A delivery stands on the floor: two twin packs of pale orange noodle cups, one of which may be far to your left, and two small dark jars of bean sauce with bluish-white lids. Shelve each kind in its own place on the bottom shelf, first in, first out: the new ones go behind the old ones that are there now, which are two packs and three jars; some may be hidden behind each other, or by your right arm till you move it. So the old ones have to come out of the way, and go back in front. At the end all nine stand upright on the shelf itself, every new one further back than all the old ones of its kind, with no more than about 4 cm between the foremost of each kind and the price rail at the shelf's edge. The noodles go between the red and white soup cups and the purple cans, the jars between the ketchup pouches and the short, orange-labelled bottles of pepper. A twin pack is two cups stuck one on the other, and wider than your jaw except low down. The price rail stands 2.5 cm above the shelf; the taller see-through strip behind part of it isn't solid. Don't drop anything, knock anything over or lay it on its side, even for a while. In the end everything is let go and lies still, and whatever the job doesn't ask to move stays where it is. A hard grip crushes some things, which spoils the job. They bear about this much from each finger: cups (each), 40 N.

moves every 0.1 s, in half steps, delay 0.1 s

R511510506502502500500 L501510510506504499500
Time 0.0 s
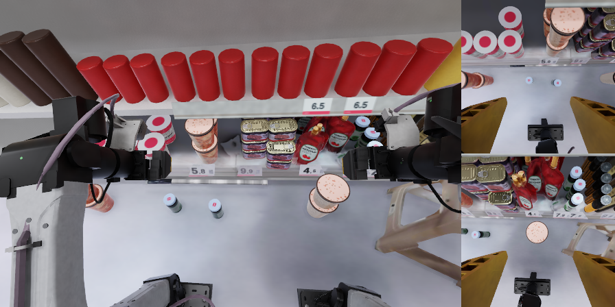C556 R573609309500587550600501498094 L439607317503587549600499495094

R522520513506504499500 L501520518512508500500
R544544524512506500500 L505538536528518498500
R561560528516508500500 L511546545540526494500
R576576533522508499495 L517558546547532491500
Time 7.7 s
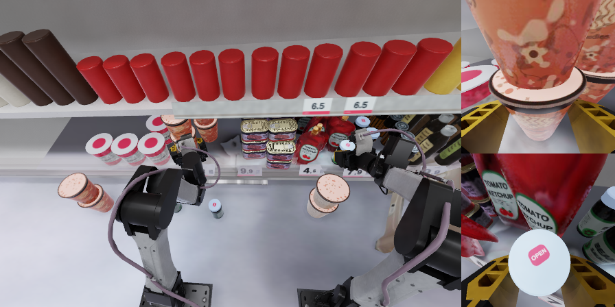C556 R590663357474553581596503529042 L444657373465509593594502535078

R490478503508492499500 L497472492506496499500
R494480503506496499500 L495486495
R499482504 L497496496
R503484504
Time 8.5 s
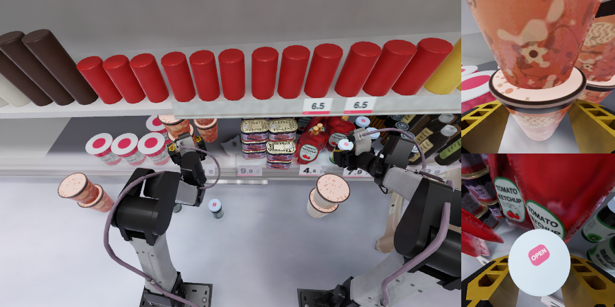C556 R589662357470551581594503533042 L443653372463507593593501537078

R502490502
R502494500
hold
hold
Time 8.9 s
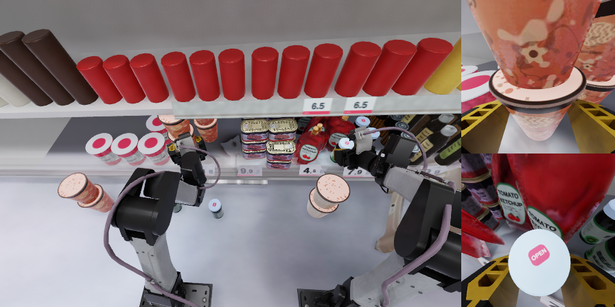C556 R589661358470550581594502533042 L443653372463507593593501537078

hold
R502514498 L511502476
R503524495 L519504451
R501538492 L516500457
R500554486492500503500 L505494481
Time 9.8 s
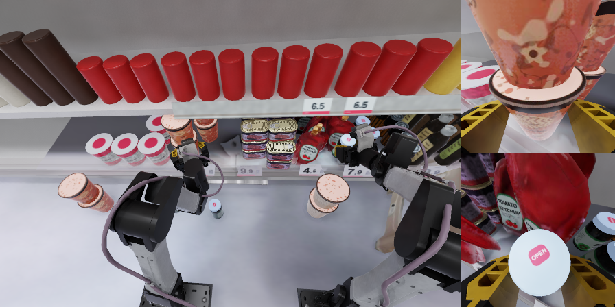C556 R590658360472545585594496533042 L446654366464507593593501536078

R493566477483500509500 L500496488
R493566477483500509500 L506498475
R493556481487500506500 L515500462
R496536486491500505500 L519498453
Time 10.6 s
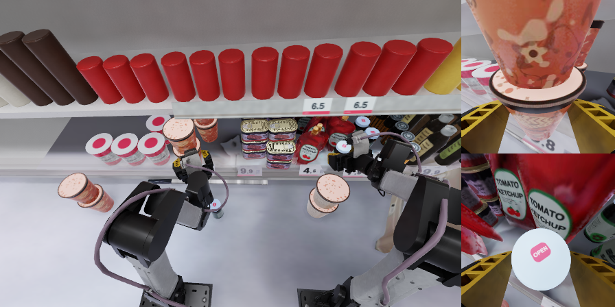C556 R588665357469549582594501535072 L452653353465506593594501535078

R516476459 L517502433
R518458443 L507504449500496500500
R521444434 L473502468
R521444434503500495500 L448500477496498503500
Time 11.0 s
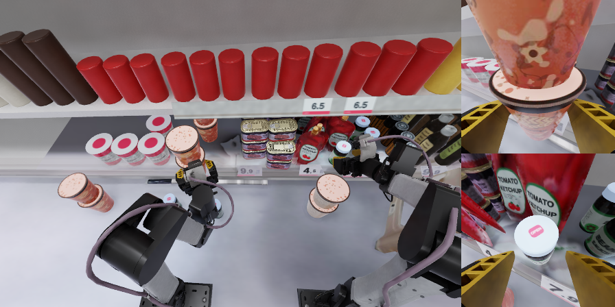C556 R591662351470550581594504533072 L455652343465505594594500535078

R514462441 L406492479498496502500
R509474448 L376490478498494502500
R505484463504498497500 L358494470497492505500
R502490471504502497500 L360496466497494505500
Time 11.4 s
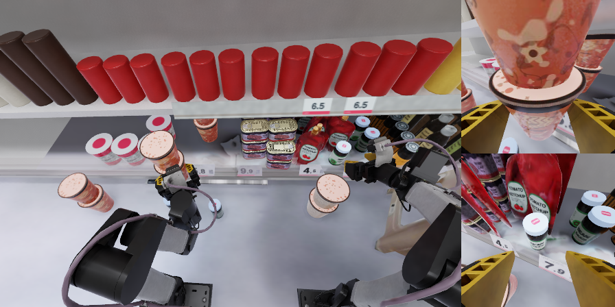C556 R595656342471549582595503532072 L436649337456504590590498544078

R513492478508512501500 L365504461493496505500
R525490480510520503500 L368510456492498503500
R546494483513532506495 L372518452490500503500
R559498485516540510495 L375524447490500501500
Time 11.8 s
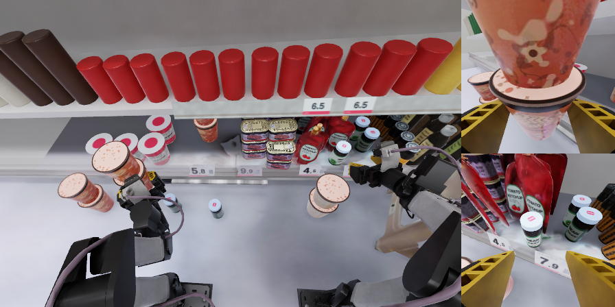C556 R599654340476544587596498527071 L406646327442502581581497558078

R562506485514544514495 L379528445490502499500
R564514485512548516500 L381536447490504497500
R557522490509544517500 L378544451490508497500
R551534493505540520500 L371536460492510499500
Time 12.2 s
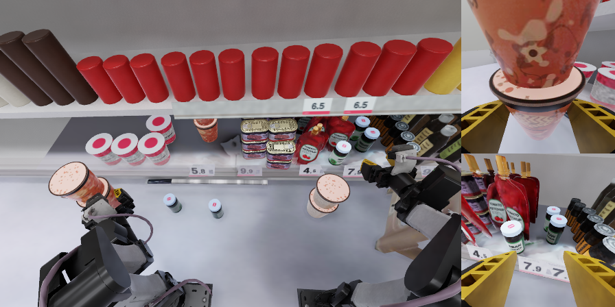C556 R608650339493528596599493509066 L381650312432506573573498568078

R538538499501534518500 L364538465494512501500
R530532500500528516500 L362542467494514501500
R522528515498522512500 L359552474496518501500
R518526528495516511500 L356556481496518501500
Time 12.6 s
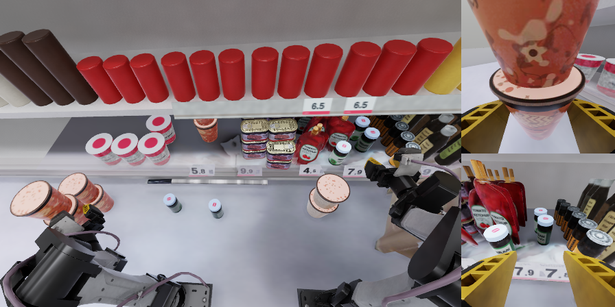C556 R613652340504523597600497497066 L355655301428507569569498572078

R515522544493512509500 L353568493496522499500
R517504562497510505500 L352574499496524499500
R519494558500510502500 L354580509498528500500
R517500546498510502500 L357586517498530502500
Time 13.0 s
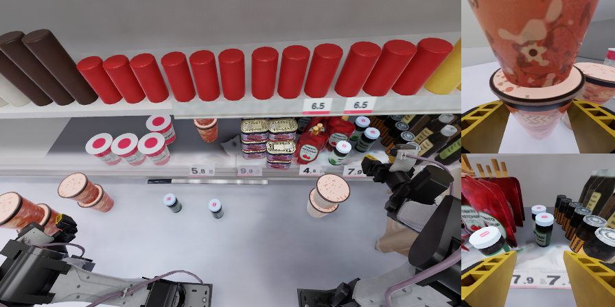C556 R614654346504525597600500495066 L328664298432507573573498569077

R514506526498510502500 L382590525498534502500
R512502516498510502500 L405592528500536502500
R512502512498510502500 L445590522500538502500
R510500511498508502500 L470590516500536500500
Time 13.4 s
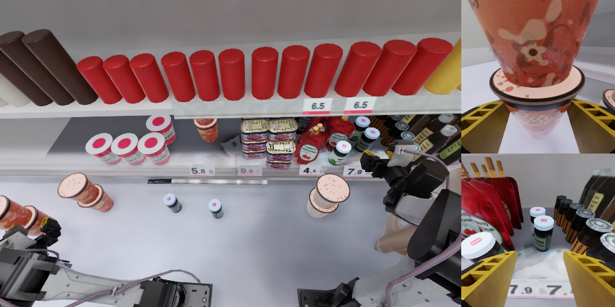C556 R615655349506525597600500494066 L306675302441505581581498559077

R510500511498508502500 L495586507498528498500
R510500511498506502500 L504578501498518498500
R507502509498506502500 L508558499498512498500
R505504505 L506542497498510498500
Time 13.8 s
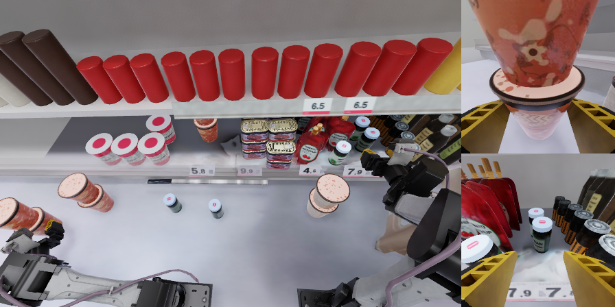C556 R616655350507525597600500492066 L304684304450505586586498550077

R502502502 L501528496498508500500
L499524494498506502500
L501528494
L501530494
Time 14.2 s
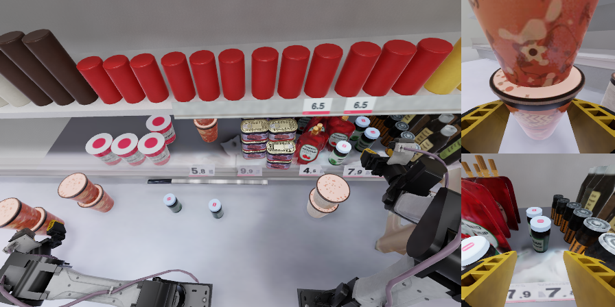C556 R616655350509526596600501491066 L304685304451505587587498549077

L503528493
L503520495
L502508500
L498498502
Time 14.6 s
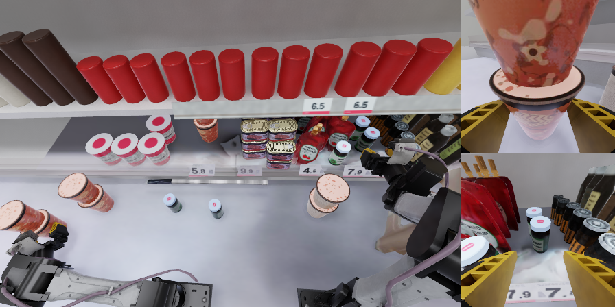C556 R616655350509526596600501490066 L304689303453506588588498547077

hold
hold
hold
hold
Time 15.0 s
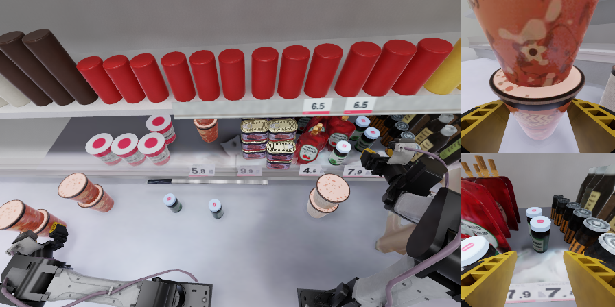C556 R616655350509526596600501490066 L304688303453505588588499547077

R502506514 L500514500
R504514530 L500526498
R505526550 L502534498
R507534560 L504536497
R507532564 L502520498
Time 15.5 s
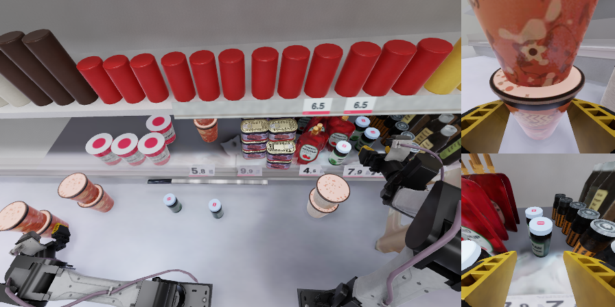C556 R617658356508526596600501492066 L304692303453506588588498547077

R509528563 L500510498
R508522557 L502510498
R510516553 L501510496
R508514543 L502510498
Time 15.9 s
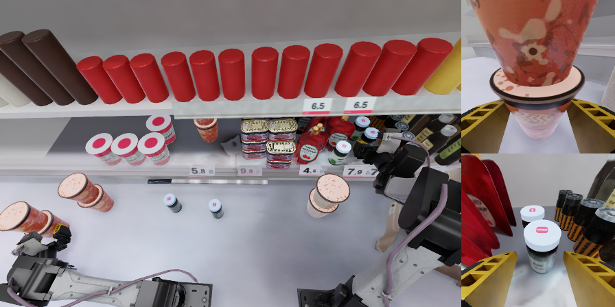C556 R618662366507526596600501492066 L304693303454505588588499547077

R505514538 L500510498
R503514522 L500508498500498498517
R501514510 L500506498500498498517
R500512502 L510500482499498496510
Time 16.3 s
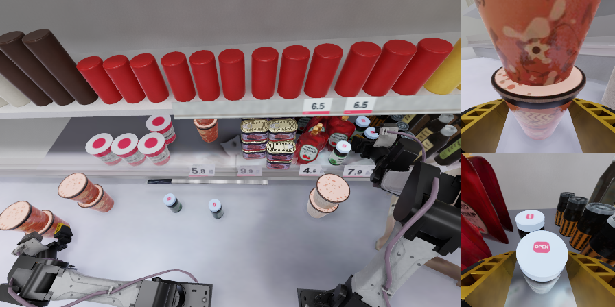C556 R618663372508525596600500492066 L304693303454505588589499546088

R500512500 L517492467
R500512500 L532478443
R500512500 L540454428
R500510500498500500495 L534430441501504506500
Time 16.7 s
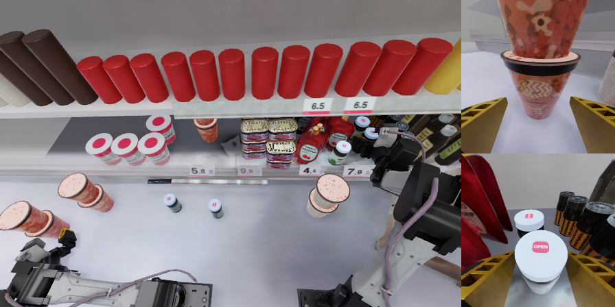C556 R619663372508525596600501491066 L308697296451508587587495549093

R498504500500500500495 L524416458500504512500
R498500500500500500489 L541424492497504508500
R498498500500500500489 L563436515492502503500
R500492500500500500489 L599434540490502501500
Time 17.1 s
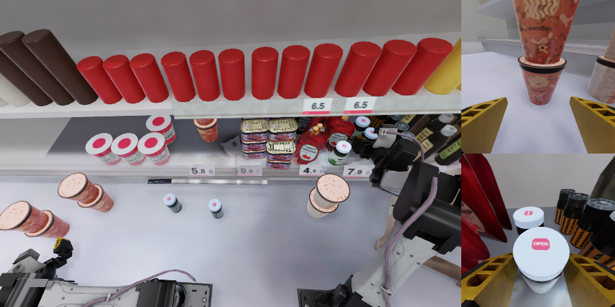C556 R619664372509526596600501491054 L313691288450509586586494551093

R500484500500500500489 L622426559486502504500
R500470500500500500489 L639424581487506506500
R500452500502500500489 L644426586487506506500
R498438498504498497489 L645434580489506506500
